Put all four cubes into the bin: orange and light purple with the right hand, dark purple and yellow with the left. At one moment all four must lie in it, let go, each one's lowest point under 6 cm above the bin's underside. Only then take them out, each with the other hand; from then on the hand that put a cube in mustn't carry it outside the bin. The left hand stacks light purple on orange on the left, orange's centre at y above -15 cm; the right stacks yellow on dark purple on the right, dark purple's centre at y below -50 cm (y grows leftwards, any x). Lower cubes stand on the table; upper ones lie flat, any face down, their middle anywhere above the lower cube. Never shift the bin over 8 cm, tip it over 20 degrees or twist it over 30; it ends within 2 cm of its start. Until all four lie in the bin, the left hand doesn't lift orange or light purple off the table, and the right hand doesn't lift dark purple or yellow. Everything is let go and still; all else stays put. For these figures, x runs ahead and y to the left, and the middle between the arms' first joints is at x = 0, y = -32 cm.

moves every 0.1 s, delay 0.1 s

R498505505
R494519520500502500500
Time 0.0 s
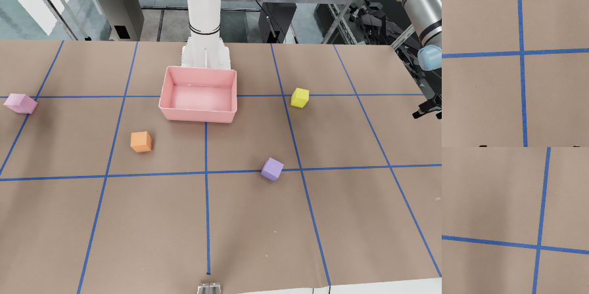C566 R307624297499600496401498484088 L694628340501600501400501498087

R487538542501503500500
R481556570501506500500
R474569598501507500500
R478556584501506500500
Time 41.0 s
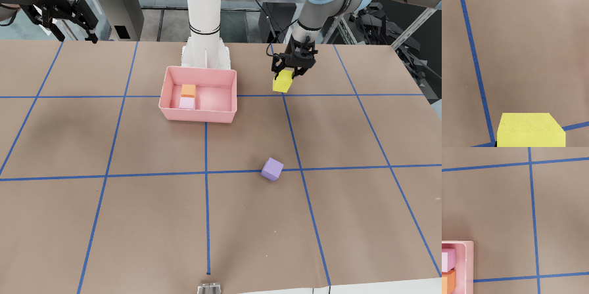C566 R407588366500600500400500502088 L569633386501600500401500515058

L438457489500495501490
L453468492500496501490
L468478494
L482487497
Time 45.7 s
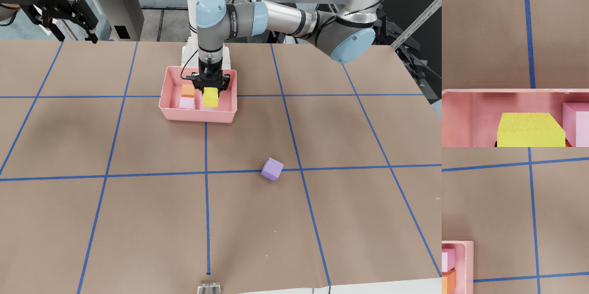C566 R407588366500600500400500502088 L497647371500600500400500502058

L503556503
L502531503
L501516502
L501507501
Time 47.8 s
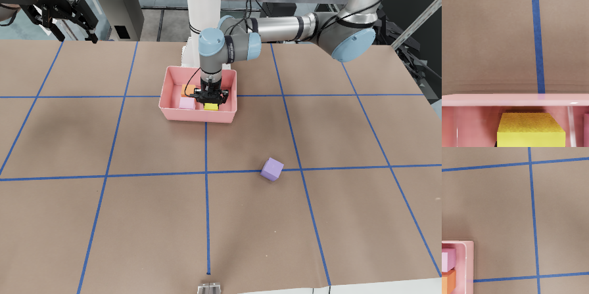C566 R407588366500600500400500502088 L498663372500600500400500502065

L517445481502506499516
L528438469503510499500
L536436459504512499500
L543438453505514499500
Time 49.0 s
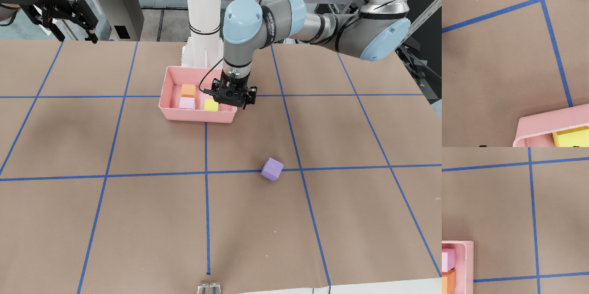C566 R407588366500600500400500502088 L518632349504600508403502524087

L502497498
L501498499
hold
hold
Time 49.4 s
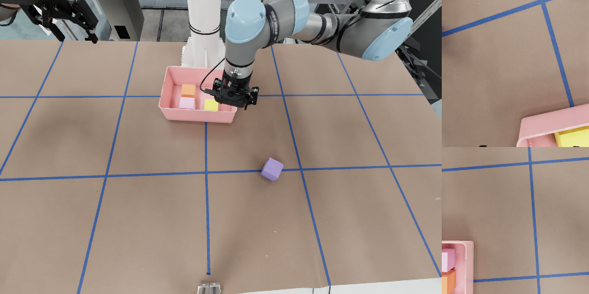C566 R407588366500600500400500502088 L519631348503600508403501525087

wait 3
L503505495500501499500
L511515479501504498500
L524529457502508497500
L541543432504512497500
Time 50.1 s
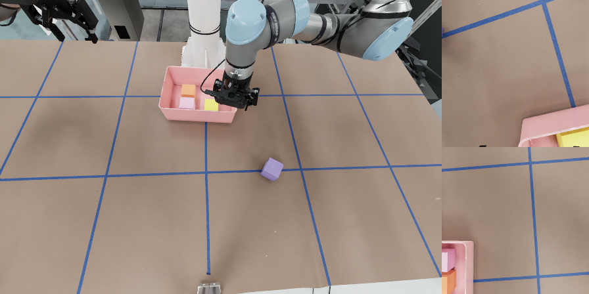C566 R407588366500600500400500502088 L520632347504600509404502526087

L559553412506516497500
L551544426505513498500
L565547419506514498500
L576546417506515499500
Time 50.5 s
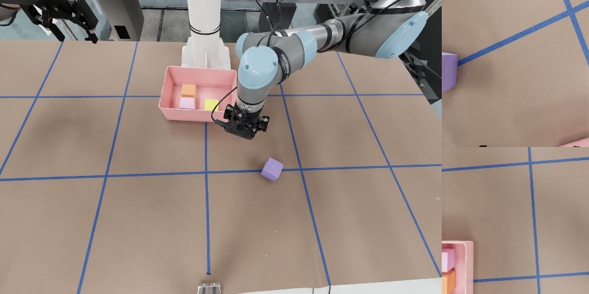C566 R407588366500600500400500502088 L533644327508599512408503538087

L587545415507515499500
L571534434505512500500
L567529443505510500500
L552520459504508501500
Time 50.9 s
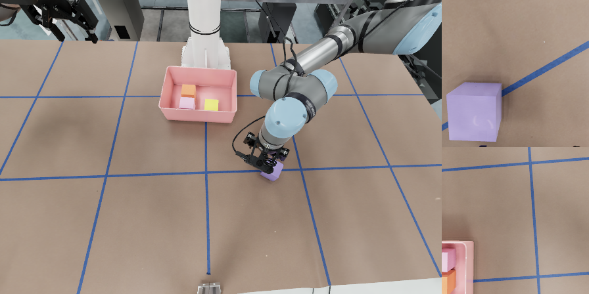C566 R407588366500600500400500502088 L549653311511598516412502547087

L536514472503505501500
L522508482502504501500
L512504490
L505502495
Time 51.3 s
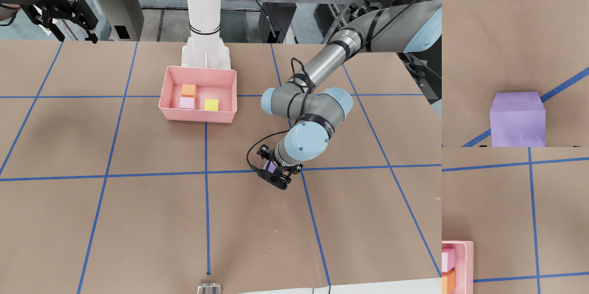C566 R407588366500600500400500502088 L559657303511598518415500552087

L502500497
hold
hold
hold
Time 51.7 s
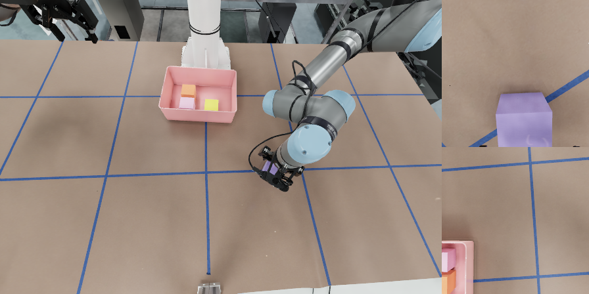C566 R407588366500600500400500502088 L560658302511598518415499553087

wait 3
L499504499499499500500
L499507498
L499510498499498499500
L499511498
L498512498
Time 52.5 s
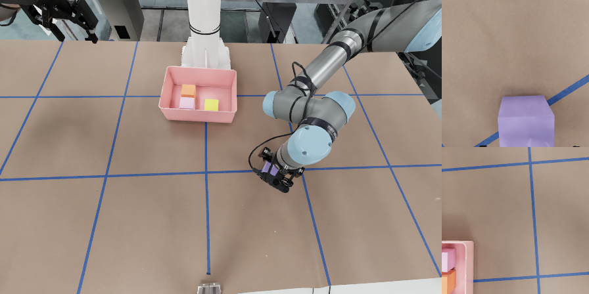C566 R407588366500600500400500502088 L560659301511598517415500552087

L498511498
L498511499500499500500
L498510499
L498509499
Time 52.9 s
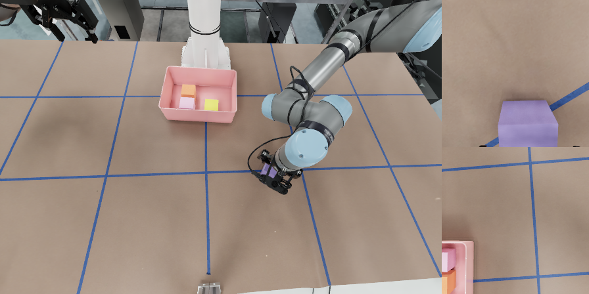C566 R407588366500600500400500502088 L560661300511598517414500551087

L498509500500499500500
L498507500
L498507500
L498506500
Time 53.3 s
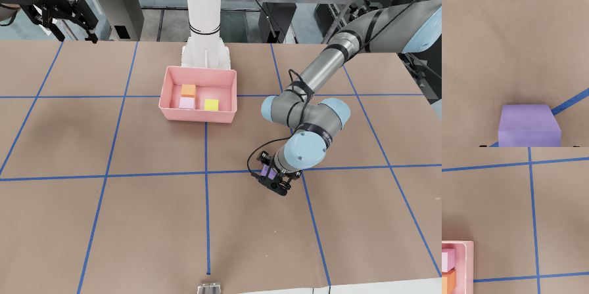C566 R407588366500600500400500502088 L560663300511598517414500550087

L498506500
L498506500501499500500
L498506501
L498506501
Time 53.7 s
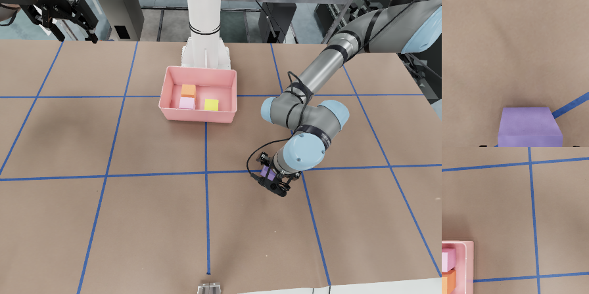C566 R407588366500600500400500502088 L560664300511598517413500550087

L498506501
L498505501
L498505501
L498505501
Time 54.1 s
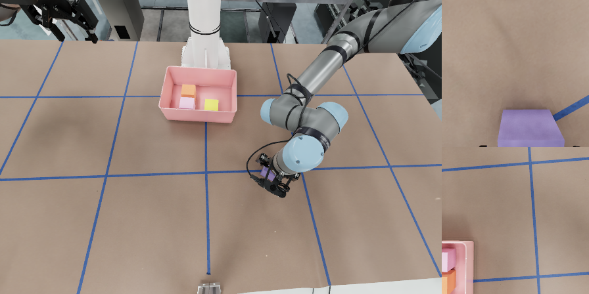C566 R407588366500600500400500502088 L559665299510598518413500549087

L498506501500499500500
L498506500
L499505501
L499504501
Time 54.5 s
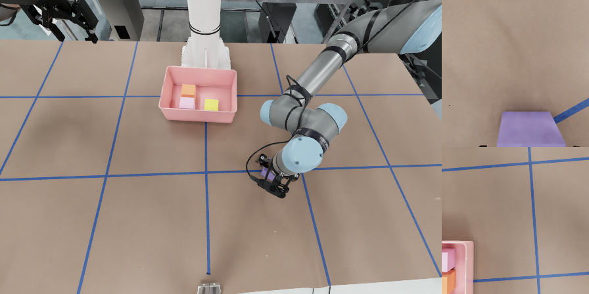C566 R407588366500600500400500502088 L559666299510598518413500549087

L499503501
L499502502
L499502502
L499501502
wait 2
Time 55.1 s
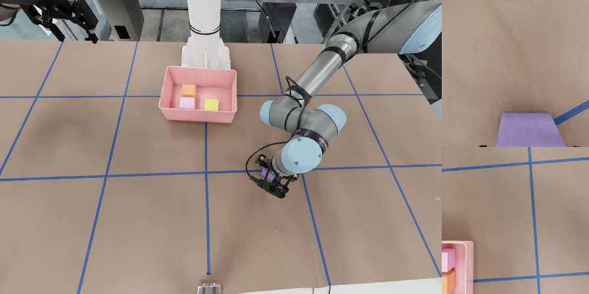C566 R407588366500600500400500502088 L559666299510598518413500549087

hold
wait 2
L501500500500500500460
L501500500500500500460
L501500500500500500460
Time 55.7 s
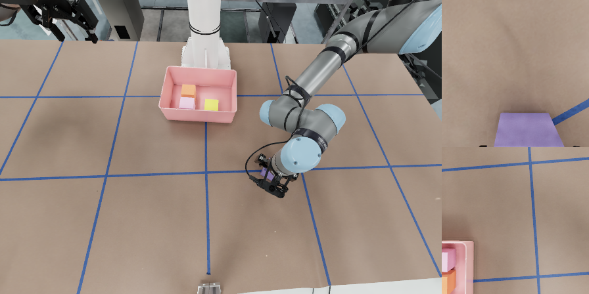C566 R407588366500600500400500502088 L559666299510598518413500549087

hold
L501500500500500500460
L501500500500500500460
L500490501500500500460
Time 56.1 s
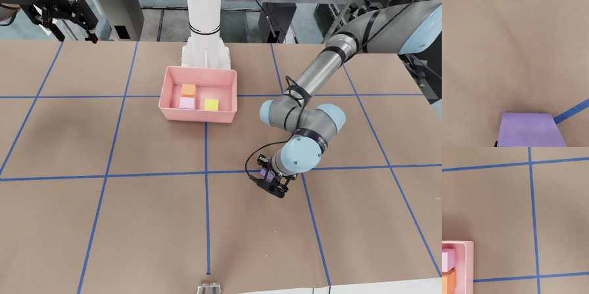C566 R407588366500600500400500502088 L559666299510598518413500549058

L498480503500500500460
L490465516500497500460
L482454527500494500490
L475448539500491500490
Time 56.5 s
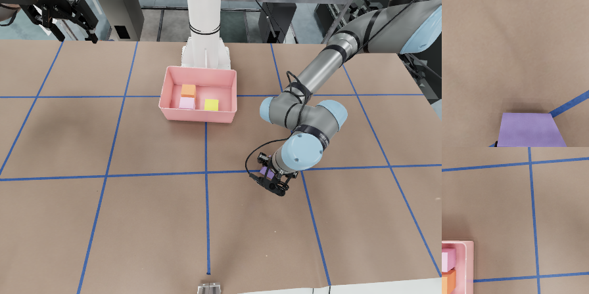C566 R407588366500600500400500502088 L557661302510598518412500548058

L469445548500490500490
L465446555500489500490
L463447558500489500490
L462448560500489500490
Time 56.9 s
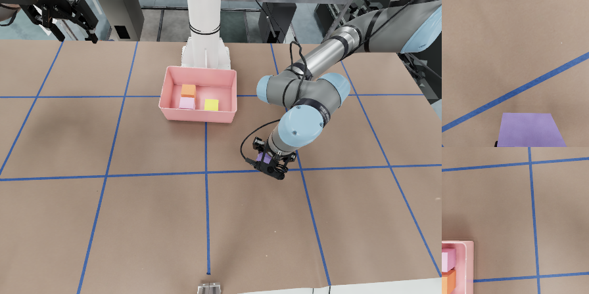C566 R407588366500600500400500502088 L551649311509598519409500541058

L461449561500488500490
L461450562500488500490
L460450563500488500490
L463454558500489500490
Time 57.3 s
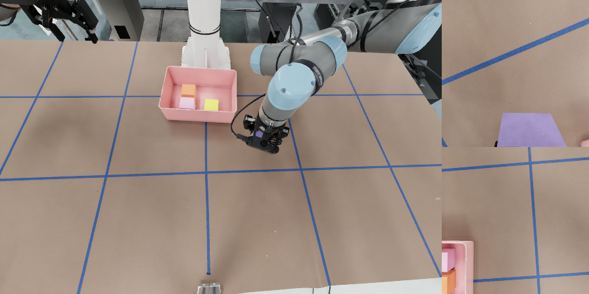C566 R407588366500600500400500502088 L541636328507598520405500531058

L466458554500490500490
L475470539500493500490
L483480526500496500490
L489488514
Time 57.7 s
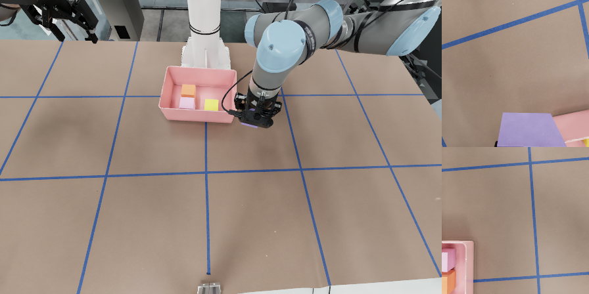C566 R407588366500600500400500502088 L534627338505598520403500524058

L493494507
L496496503
L497498501
L497498500
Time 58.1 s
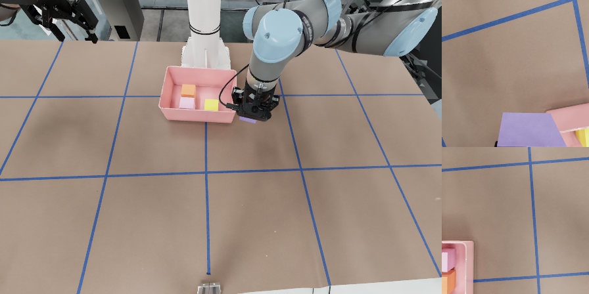C566 R407588366500600500400500502088 L533625341505598520403500523058

L498499500
hold
hold
hold
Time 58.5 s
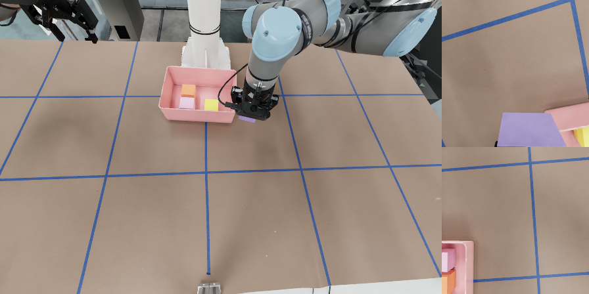C566 R407588366500600500400500502088 L532625341505598520403500523058

hold
L496503505
L485509519500498500490
L469516540499495499490
L451523564499493499490
L438528587499490499490
L429529605500488499490
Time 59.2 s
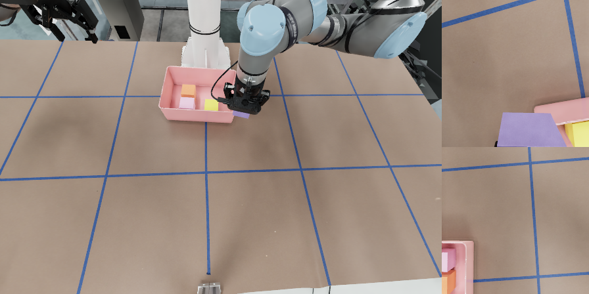C566 R407588366500600500400500502088 L525628349505598520402501520058

L444522586500490500490
L445519591500489500490
L448514590501489501490
L452511587501490501490
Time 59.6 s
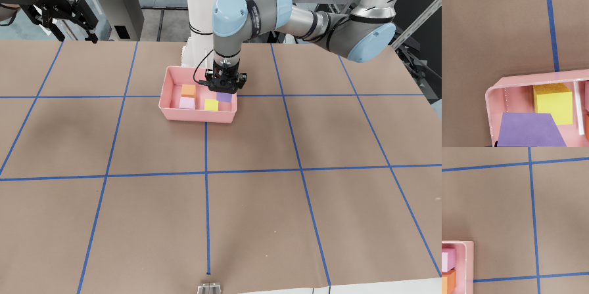C566 R407588366500600500400500502088 L510634372504598520401501511058

L461508573501491502490
L473504551501494501490
L484502531500496501490
L492501516
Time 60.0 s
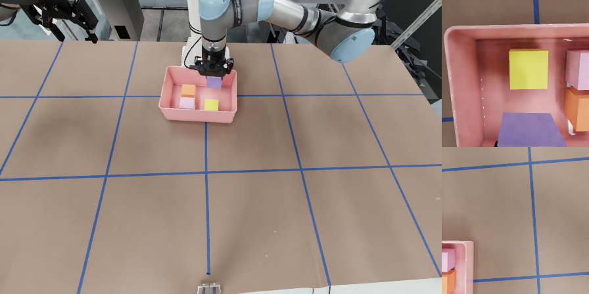C566 R407588366500600500400500502088 L500636389501598521400500504058

L496500508
L498500503
hold
hold
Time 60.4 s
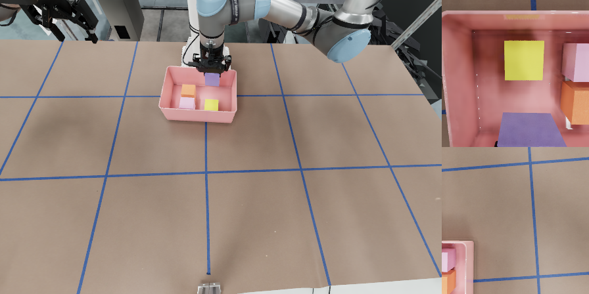C566 R407588366500600500400500502088 L498637392501598521400500502058

hold
hold
L499517499
L497554498
L499592499
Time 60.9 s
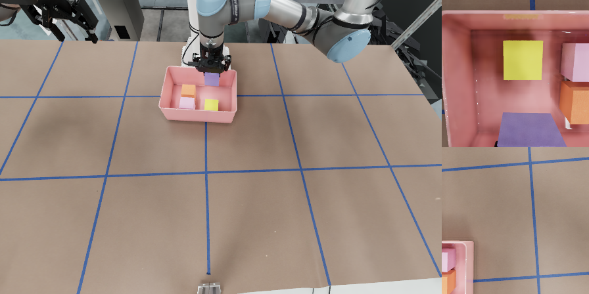C566 R407588366500600500400500502088 L498637392500598520400500502058

L503603500
L505584501
L506557502
L505532501
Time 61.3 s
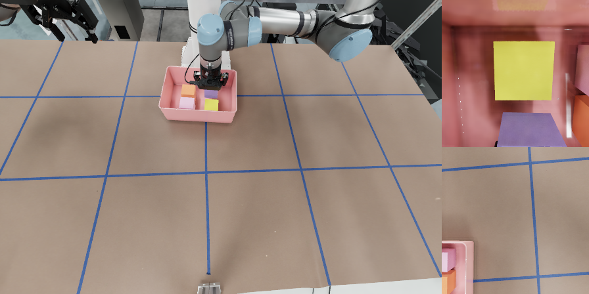C566 R407588366500600500400500502088 L497658392500598520400500502058

L504517501
L503509500
L502505500
L502503500
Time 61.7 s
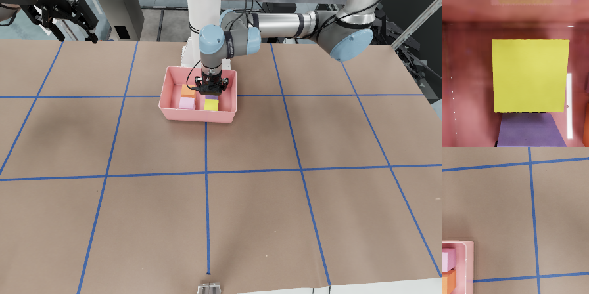C566 R407588366500600500400500502088 L498664392500598521400500502058

hold
hold
hold
hold
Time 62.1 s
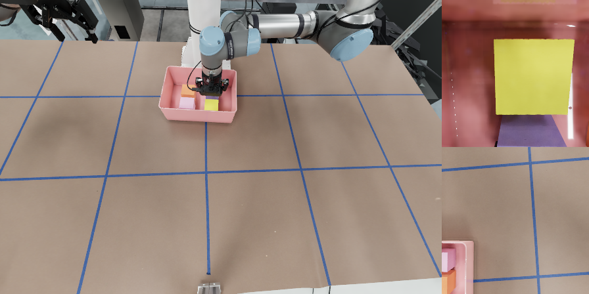C566 R407588366500600500400500502088 L498664392501598521400500502058

hold
L500499500500500500529
L499498500500500500529
L499488500500500500529
L499477500500500500529
